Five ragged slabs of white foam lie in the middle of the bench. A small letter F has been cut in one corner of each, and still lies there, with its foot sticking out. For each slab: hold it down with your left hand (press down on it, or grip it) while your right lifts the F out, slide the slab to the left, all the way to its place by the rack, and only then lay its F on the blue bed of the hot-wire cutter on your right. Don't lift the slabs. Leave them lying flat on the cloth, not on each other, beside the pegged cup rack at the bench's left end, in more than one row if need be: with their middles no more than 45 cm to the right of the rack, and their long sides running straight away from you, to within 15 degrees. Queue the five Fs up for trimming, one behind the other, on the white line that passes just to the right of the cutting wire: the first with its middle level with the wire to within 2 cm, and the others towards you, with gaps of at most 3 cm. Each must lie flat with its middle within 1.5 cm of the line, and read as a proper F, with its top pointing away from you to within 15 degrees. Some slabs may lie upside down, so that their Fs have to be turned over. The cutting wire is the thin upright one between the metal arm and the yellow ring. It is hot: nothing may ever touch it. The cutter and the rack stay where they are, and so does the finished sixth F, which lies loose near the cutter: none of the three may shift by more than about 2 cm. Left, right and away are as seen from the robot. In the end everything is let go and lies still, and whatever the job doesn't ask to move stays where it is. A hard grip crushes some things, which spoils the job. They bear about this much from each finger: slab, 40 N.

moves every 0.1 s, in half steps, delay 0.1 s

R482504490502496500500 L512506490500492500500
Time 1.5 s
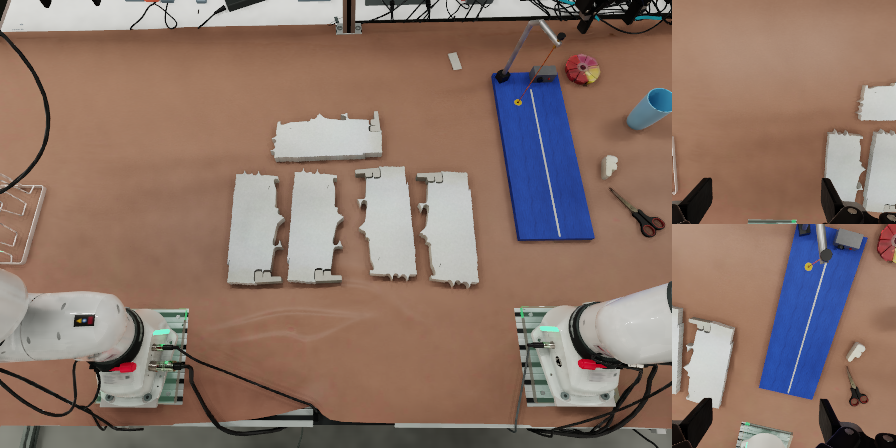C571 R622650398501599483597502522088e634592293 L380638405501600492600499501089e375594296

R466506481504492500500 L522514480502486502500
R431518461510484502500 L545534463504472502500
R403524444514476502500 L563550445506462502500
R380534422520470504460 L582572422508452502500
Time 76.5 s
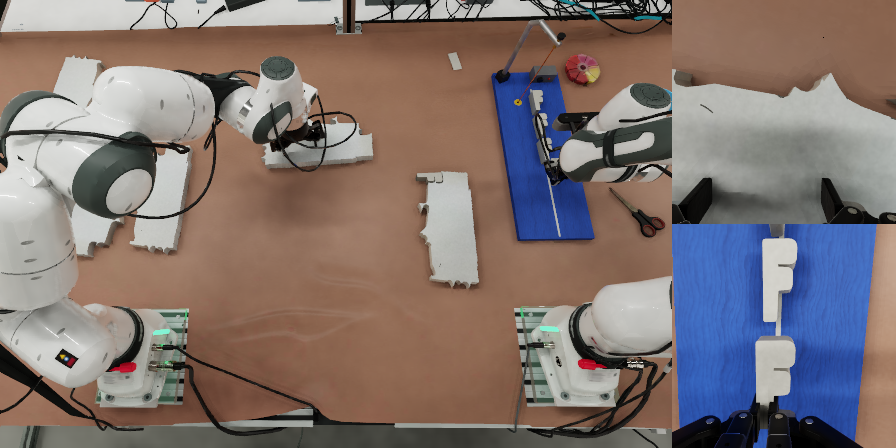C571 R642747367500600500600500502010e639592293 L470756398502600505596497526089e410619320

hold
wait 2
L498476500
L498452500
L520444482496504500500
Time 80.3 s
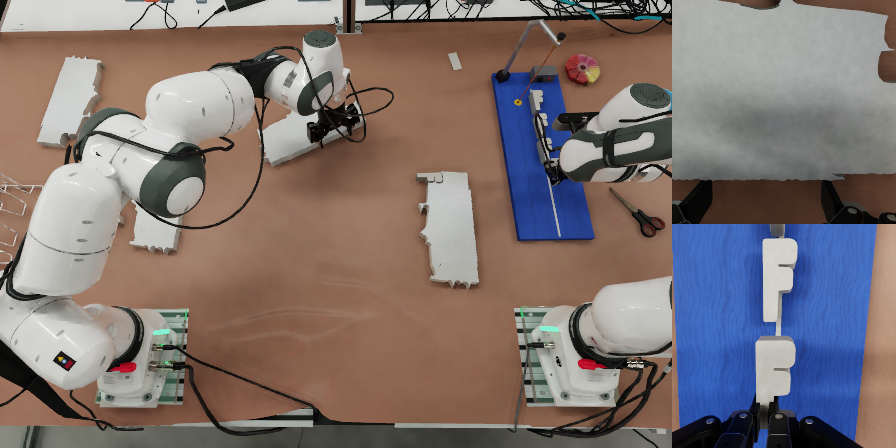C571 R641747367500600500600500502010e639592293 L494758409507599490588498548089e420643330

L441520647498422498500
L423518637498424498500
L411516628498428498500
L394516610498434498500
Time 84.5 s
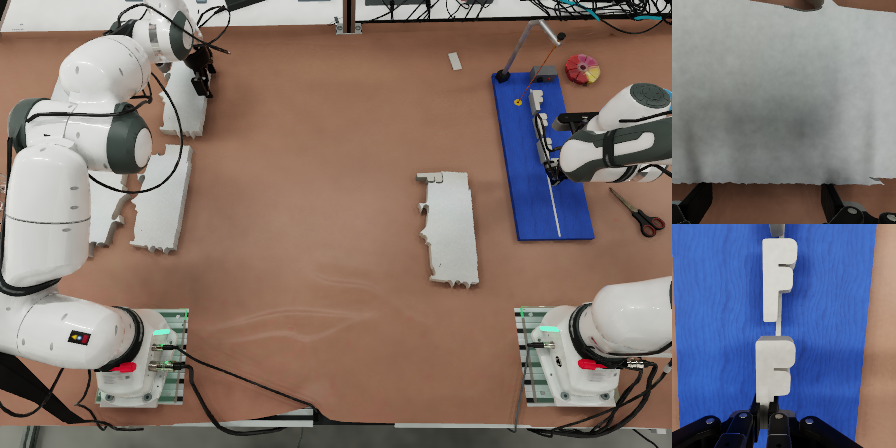C571 R641747367500600500600500502010e639592293 L396759457504600501501499600089e387648345

L342498487496500508500
L340500487496502506500
L354500485494504504500
L370502485494504502500
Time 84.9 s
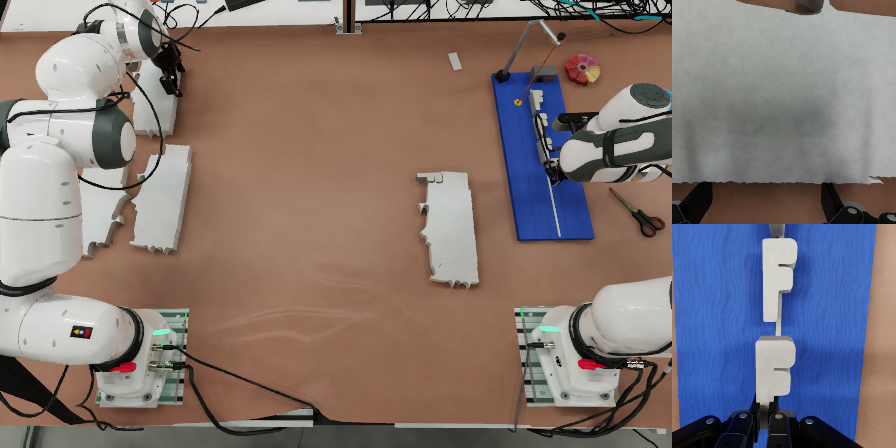C571 R641747367500600500600500502010e639592293 L371759458501600501498499600089e380648346

L404502486494506502500
L428502491496506502500
L464506493496508502500
L486508494498508502500
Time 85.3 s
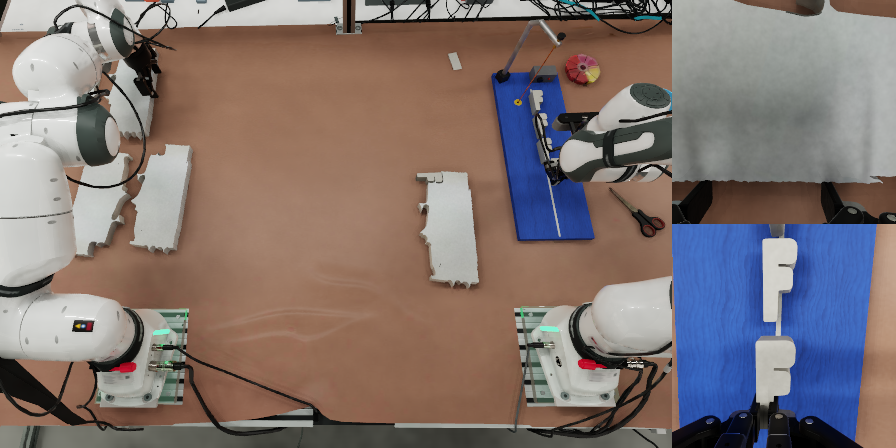C571 R641747367500600500600500502010e639592293 L355759457501600501496499600089e373648346

L498508494498508502500
L502506494498508502500
L502506496498508502500
L502506496498506502500
L502506496498506502500
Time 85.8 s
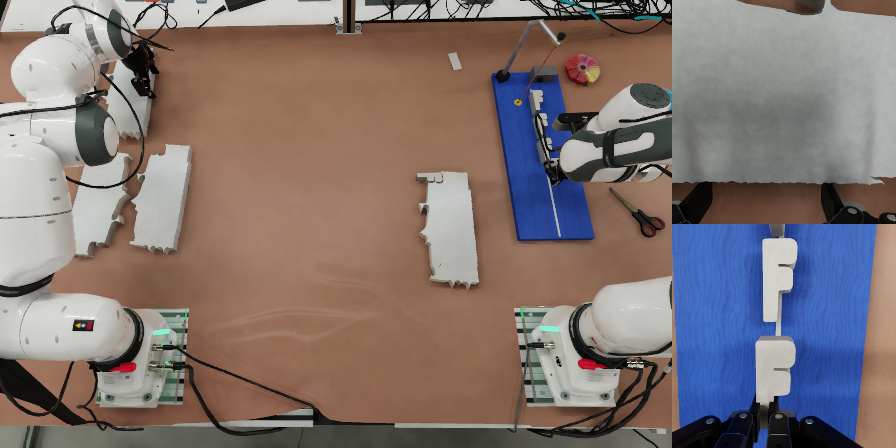C571 R641747367500600500600500502010e639592293 L354759457501600501497499600089e372649346

L500504496498506502500
L500502496
hold
hold
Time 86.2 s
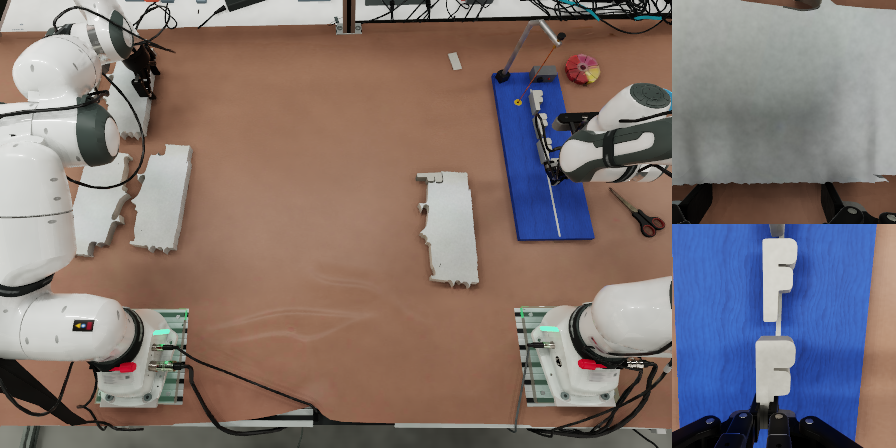C571 R641747367500600500600500502010e639592293 L354760457500600500499500600089e372649346

hold
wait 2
R500516504 L510480498
R500532506 L522462498
R500544506 L530436497
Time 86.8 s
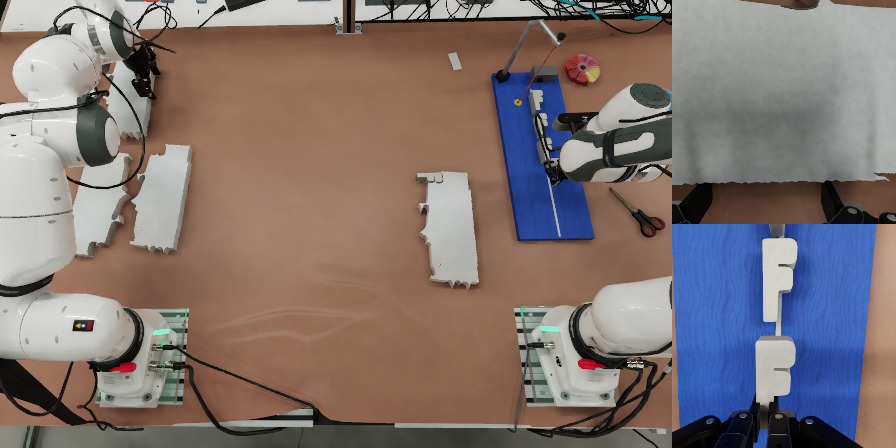C571 R641747367500600500600500502010e639592293 L355760457500600500500500600089e373649346

R500556508 L534414495
R500552510 L546408479
R500542512 L555412463502496500500
R500530512 L581428436504494500500
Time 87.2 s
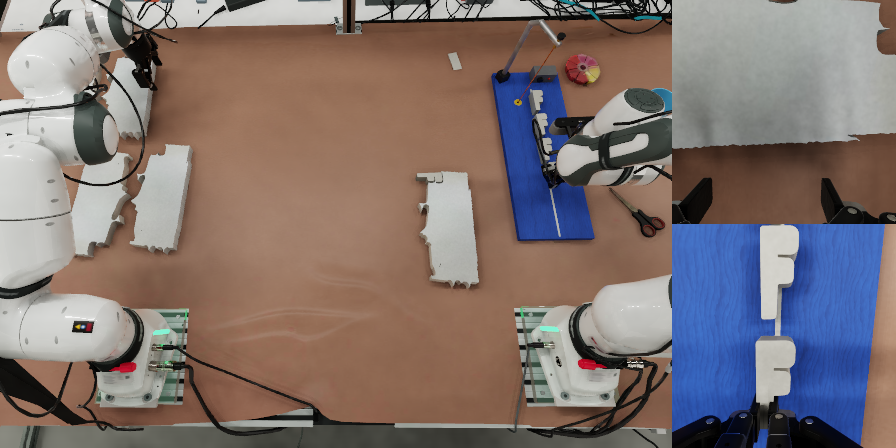C571 R642751366500600499600500502010e639593297 L360750459501600501502499600089e375644345

R500522512 L606442410506494500500
R500516512 L632456387510494500500
R500516508 L649466369512494500500
R498512504502500500522 L657476355514494498500
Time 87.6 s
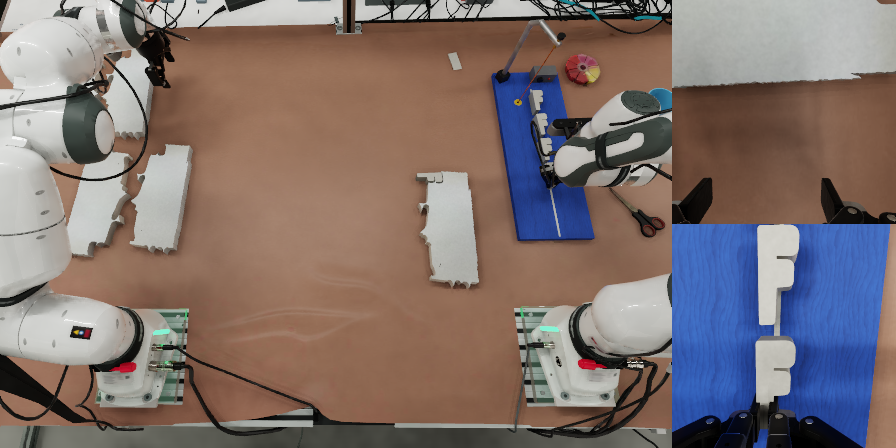C571 R642753367500600500600500502010e639594300 L376743453501600505503495600089e382631338

R498508502500500500522 L655482349514494496500
R500498502500500500522 L651486349514494494500
R500490502500500500513 L647486353514494490500
R500450500 L645486359514494488500
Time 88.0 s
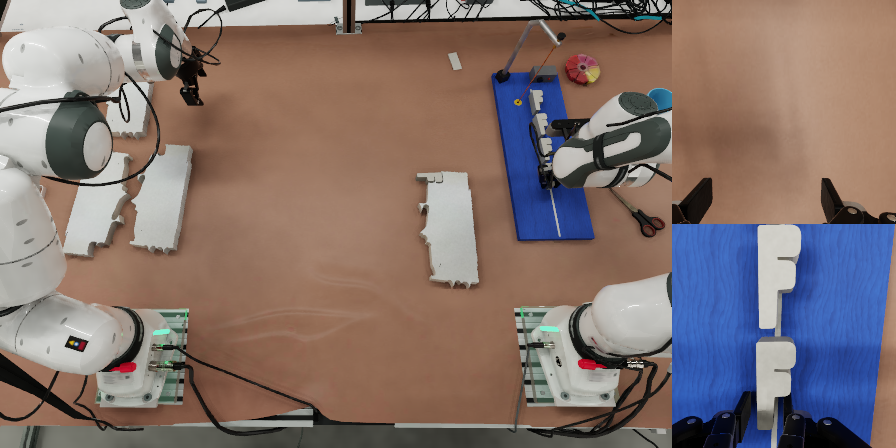C571 R641754368500600500600500502032e639595301 L402742437503599512503488599089e391616326

R500414496 L643484363514494486500
R478402496500512500500 L643484365512492484500
R454400493502524500500 L643484367512492482500
R408416492502544502500 L643484369510492480500
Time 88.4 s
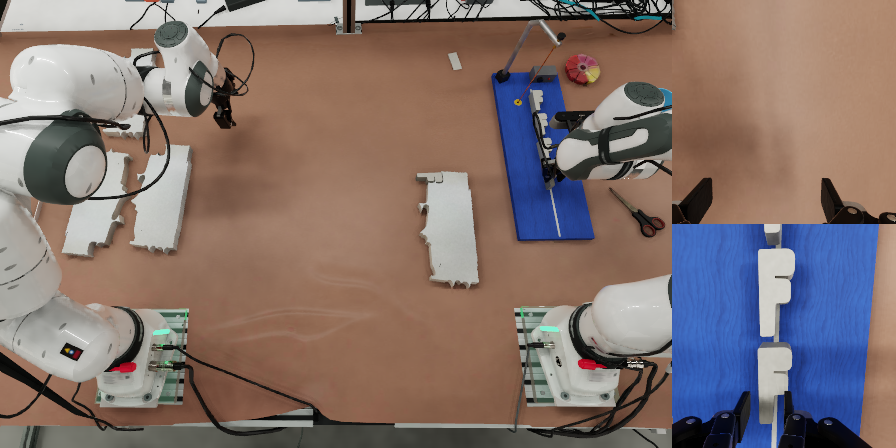C571 R641747370501600500600499500032e639593296 L427742420508598519504481598089e397609316

R370434489502558504500 L641486373508492480500
R338454489502574508500 L639486375506492478500
R318468490500584512500 L638486379506492478500
R312478494498592514500 L636486381504492476500
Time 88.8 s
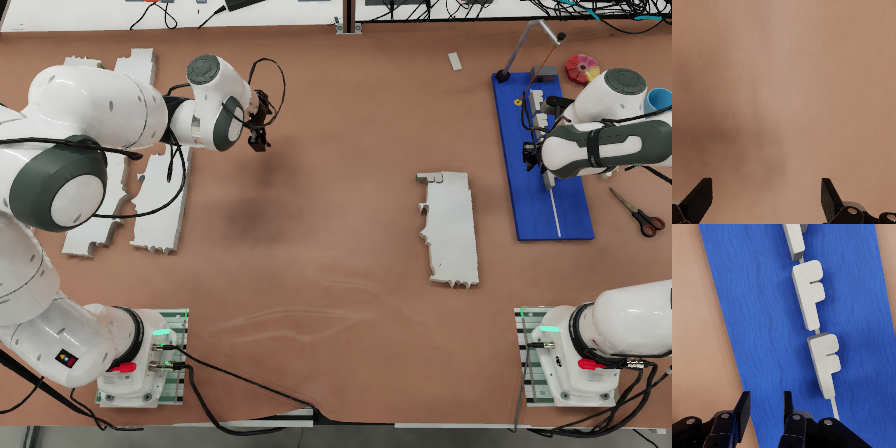C571 R623739372500600504595501470032e635590288 L453741404517596523504476597089e402606309

R314484502496594516500 L634486383502492476500
R314492508492596518500 L634486385500492476500
R314500512488596520500 L632486389498492476500
R312512514484596522500 L632488391498492476500
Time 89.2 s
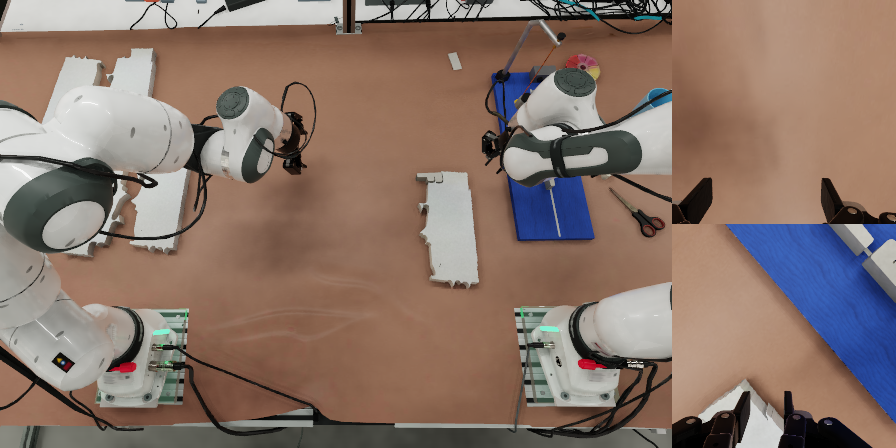C571 R595736373496600506570507429032e630591289 L478740387529593523503475597089e406605305

R308520516480596522500 L632494395496492476500
R326536517480586520500 L634502399494492476500
R342546515478576520500 L638508403492492476500
R378560514480560516500 L644510409490492476500
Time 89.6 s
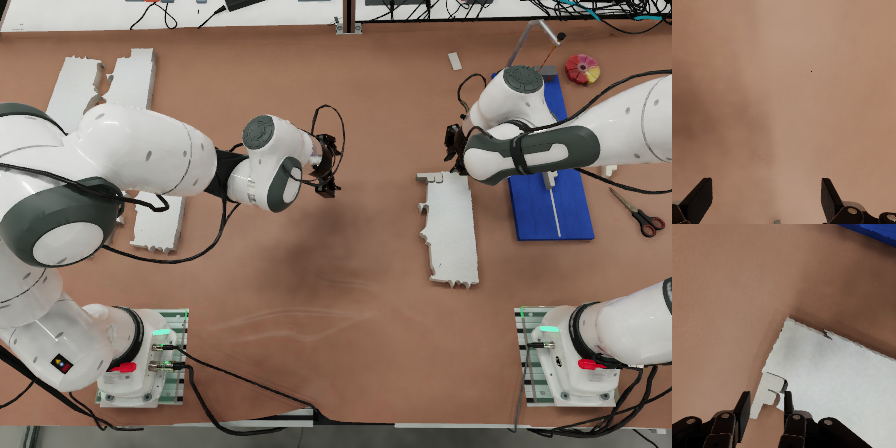C571 R568737375489599504530507405032e624595298 L501738369540589521502476597089e411606303

R404568514484548514500 L648512413488492478500
R442562513490530510500 L652512415488492478500
R468552509494518508500 L654512415488494478500
R486530506496510506500 L656512413486494478500
